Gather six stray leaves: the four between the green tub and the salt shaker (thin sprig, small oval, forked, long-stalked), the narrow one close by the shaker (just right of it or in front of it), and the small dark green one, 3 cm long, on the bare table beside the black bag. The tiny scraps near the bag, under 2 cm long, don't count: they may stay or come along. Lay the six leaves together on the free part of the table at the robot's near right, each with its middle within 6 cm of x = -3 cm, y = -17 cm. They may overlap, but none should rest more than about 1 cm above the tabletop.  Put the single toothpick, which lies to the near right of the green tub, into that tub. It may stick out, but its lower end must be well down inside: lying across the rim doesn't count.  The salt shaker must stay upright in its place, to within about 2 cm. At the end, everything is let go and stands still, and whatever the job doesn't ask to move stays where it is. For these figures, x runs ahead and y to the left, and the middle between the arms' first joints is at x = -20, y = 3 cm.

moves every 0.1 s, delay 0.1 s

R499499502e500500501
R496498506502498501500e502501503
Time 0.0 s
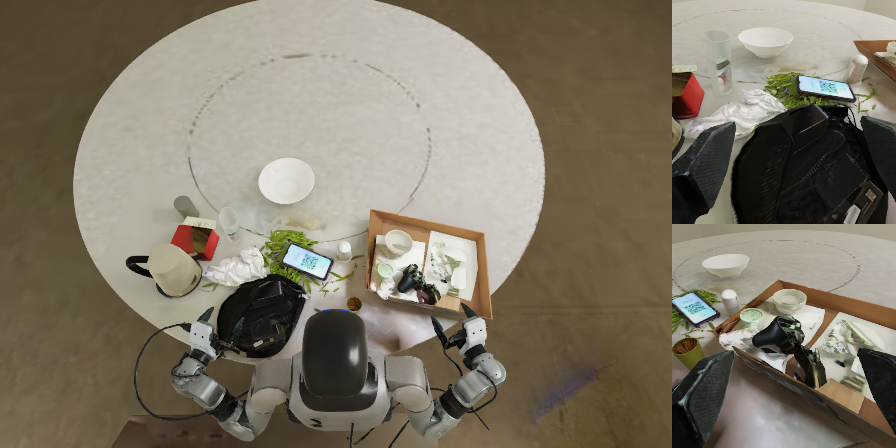C562 R575739315465525590593504535083e559747251 L432741314534525591594496466082e450751250

R491495513504495502500e504501507
R485492520506492503500e506502511
R478488525507489505500e509502516
R472486529508487507500e510502519
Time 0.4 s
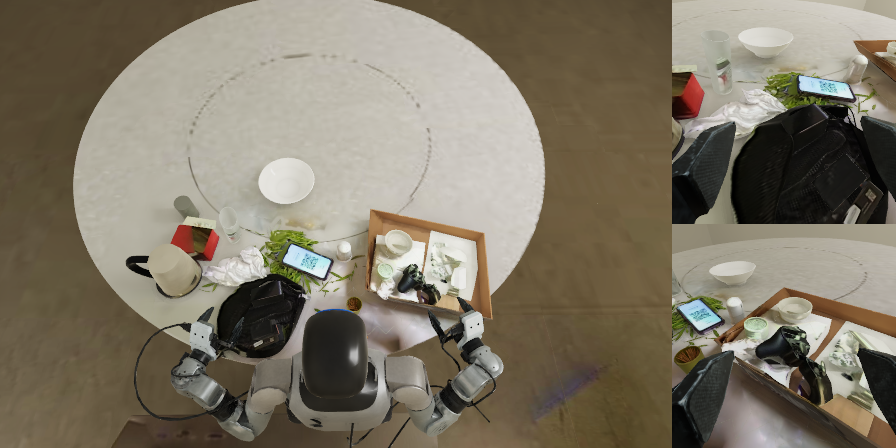C562 R572738320460521589591505540083e560748254 L432741314534525591594496466082e450751250

R465484532508485508500e511501523
R459482533507482509500e511501526
R452480533506480508500e512499530
R447480530505479508500e512497532
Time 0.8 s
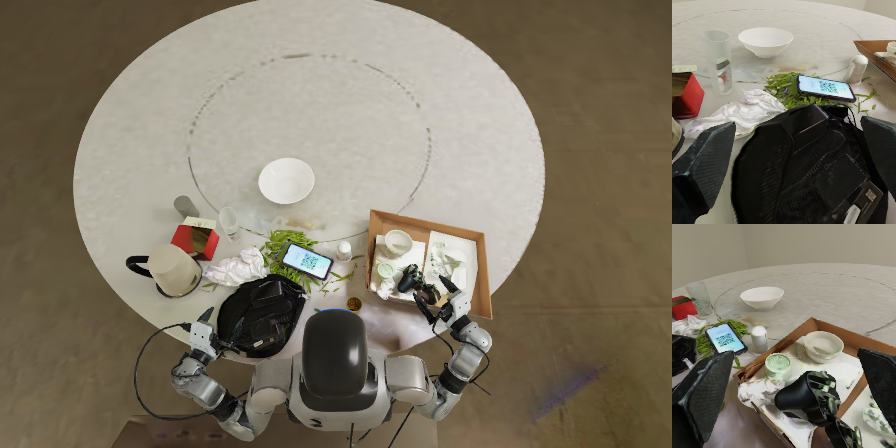C562 R560732332443508582582507556083e564748262 L432741314534525591594496466082e450751250

R442481527503478508500e511495532
R438482522501478506500e511493534
R435485517498478504500e510490536
R434489510496478501500e509487536
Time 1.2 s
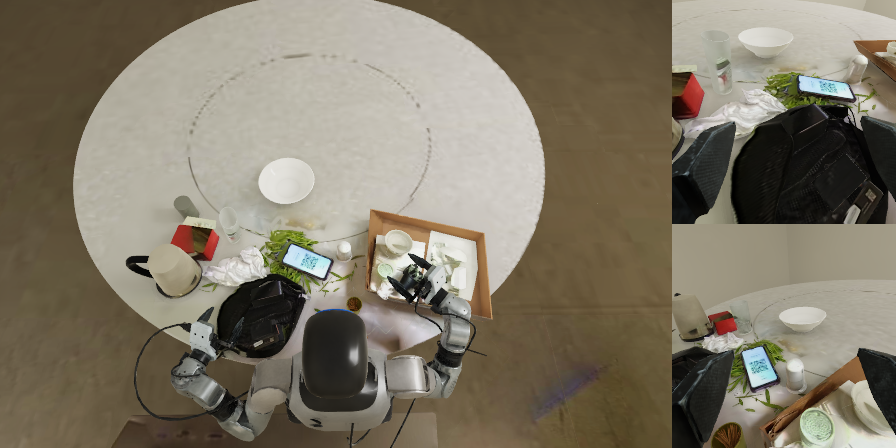C562 R537724342422501563563510577083e568746276 L432741314534525591594496466082e450751250

R435495505494478499500e508484536
R437500500492480496500e507482535
R441507496490482492500e506479534
R448514492489485488500e505477532
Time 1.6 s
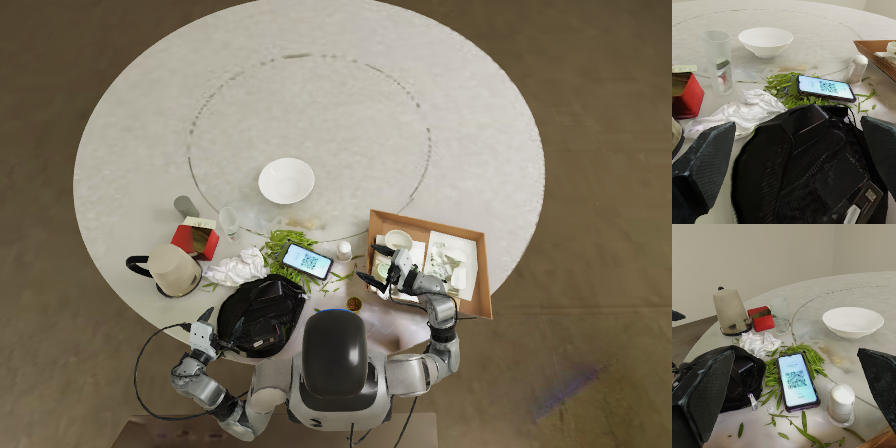C562 R515723343410510543544513589083e571740288 L432741314534525591594496466082e450751250

R456520490489488486500e504475529
R465525489489490484500e503474525
R474529490490493481500e502473523
R484531492490496480500e501473521
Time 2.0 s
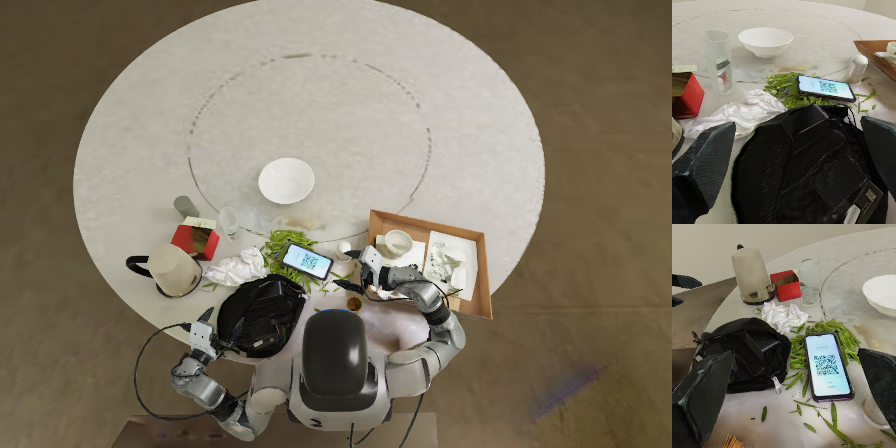C562 R504731340410530530536515592083e572732297 L432741314534525591594496466082e450751250

R493532494491499479500e501473517
R502532496493502479500e501473514
R509530498494503479500e501474512
R514526500495505480500e501475510
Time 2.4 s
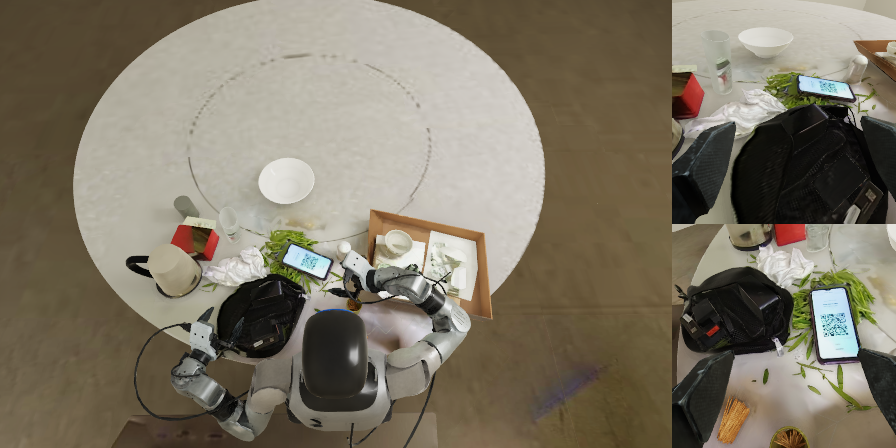C562 R503745338424560525540513591083e573721304 L432741314534525591594496466082e450751250

R518522502496506481500e500477508
R520518503497506483500e500479506
R520514505498506485500e500482504
R519509506499506487500e500484503
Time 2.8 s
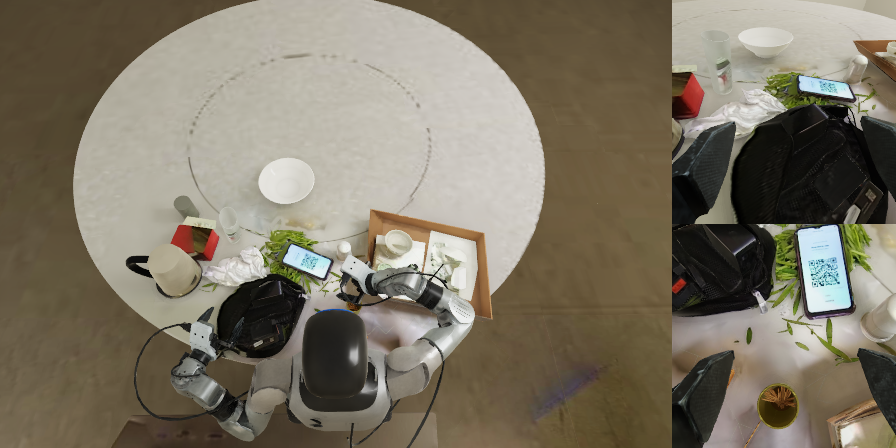C562 R509752338439575526547508588083e573715306 L432741314534525591594496466082e450751250

R517505506500506490500e500487502
R513501505501504493500e500490501
R507498505502503496500e500493501
R502494506e499495502
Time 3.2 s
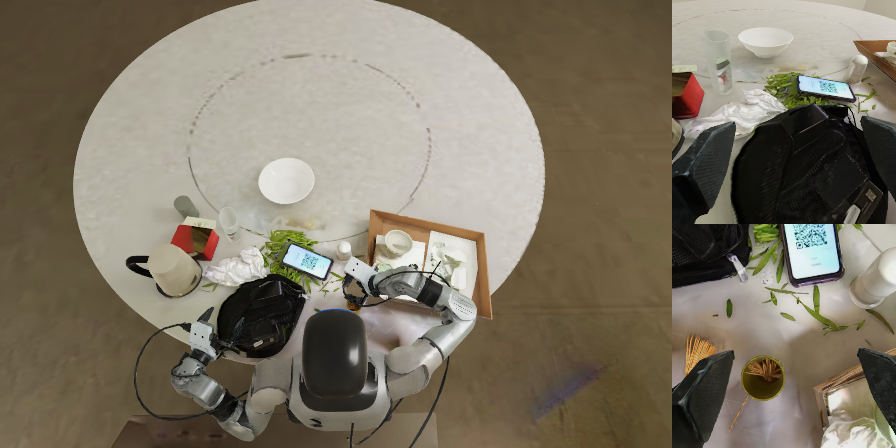C562 R516757338452583527552502585083e573711306 L432741314534525591594496466082e450751250

R499492506
R498491507
R498490507503500501500
R498490507503500502500
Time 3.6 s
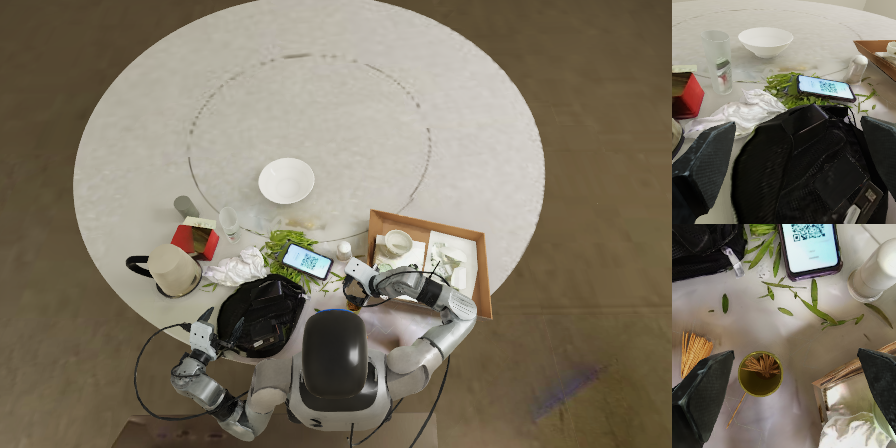C562 R516757338453584527553502585083e573711306 L432741314534525591594496466082e450751250

R498490507503500502500
R498491507503501501500
R497491508503501501500
R497491508503501501500
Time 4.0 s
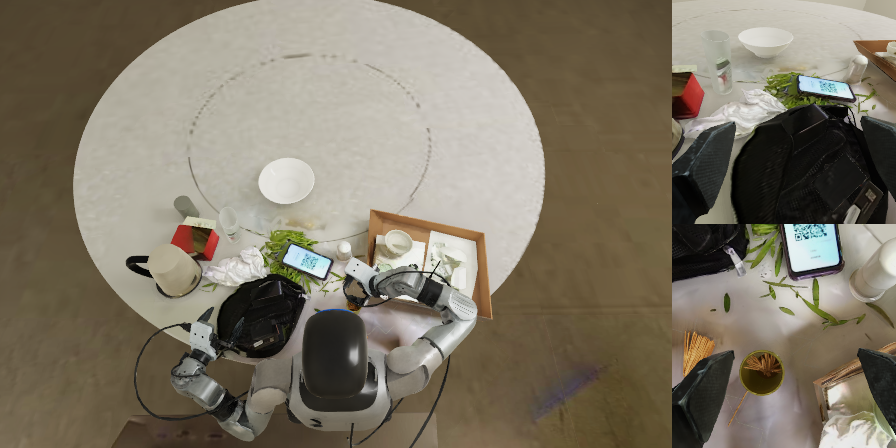C562 R516757337453584527552502585083e574711306 L432741314534525591594496466082e450751250

R497491506503500502500
R497491506503500502500
R497490507503500502500
R497490507503500502500
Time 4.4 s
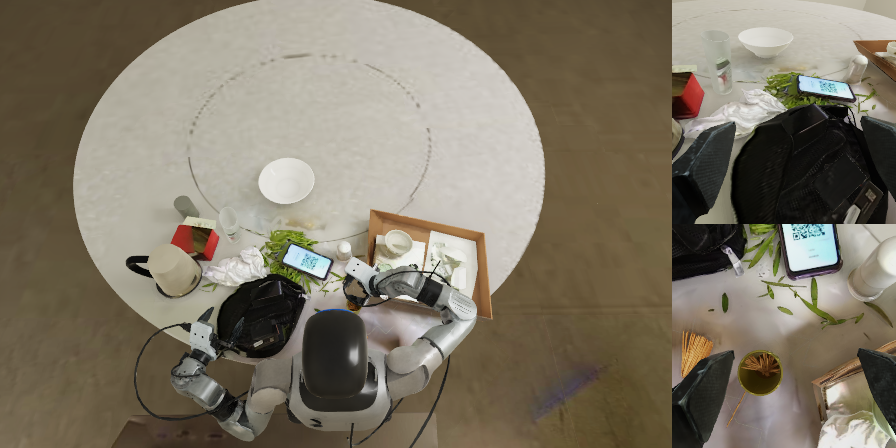C562 R516757337453584526553503585083e573711306 L432741314534525591594496466082e450751250

R497491507503501502500
R497490508504501501500
R497490508504501501500
R497491507503500502500
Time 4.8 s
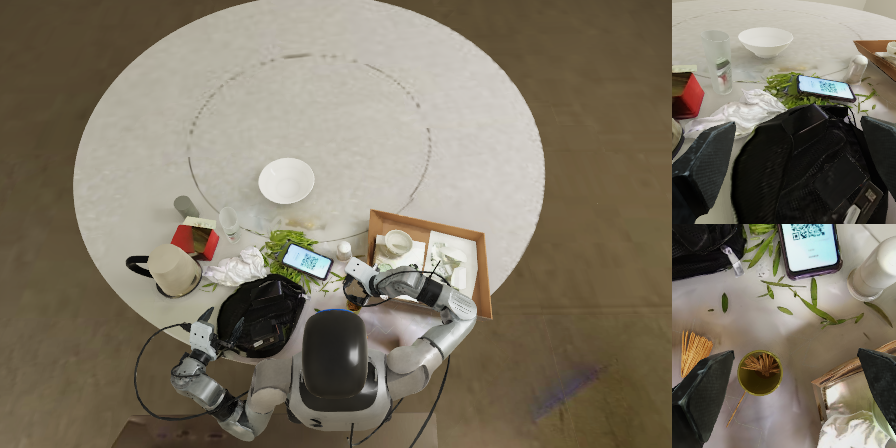C562 R516757338453584527553502585083e573711306 L432741314534525591594496466082e450751250

R496491506503500502500
R497491507503500502500
R497491507503501502500
R497491507503500502500
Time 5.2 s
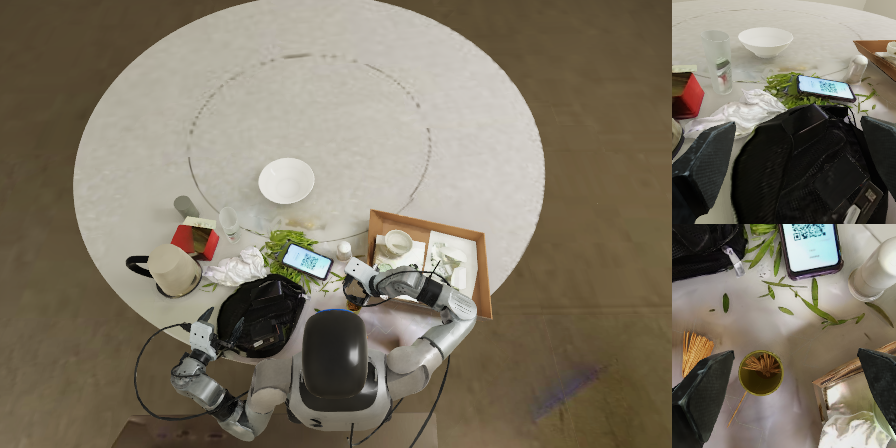C562 R516757337453584527553503585083e573711306 L432741314534525591594496466082e450751250

R497491507503500502500
R497491507503501502500
R498491508504501501500
R498491508504501501500
R497491507503500502500
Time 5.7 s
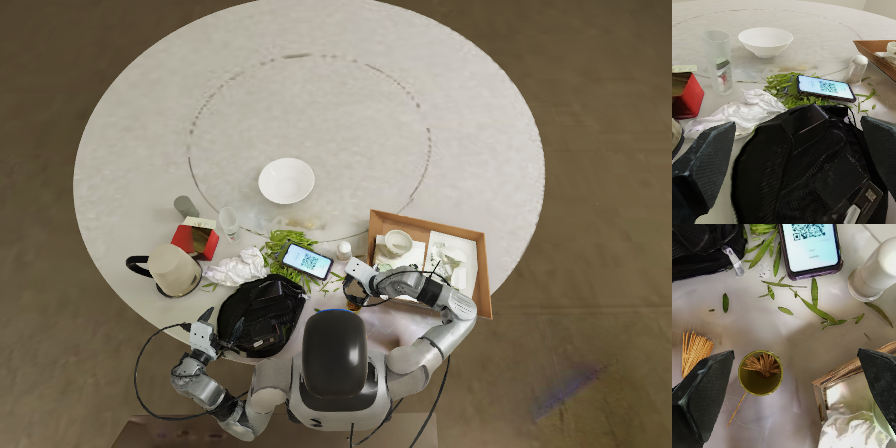C562 R516757338453584527553502585083e573711306 L432741314534525591594496466082e450751250

R497491507503500502500
R497491507503500502500
R498491508504501501500
R498491508504501501500
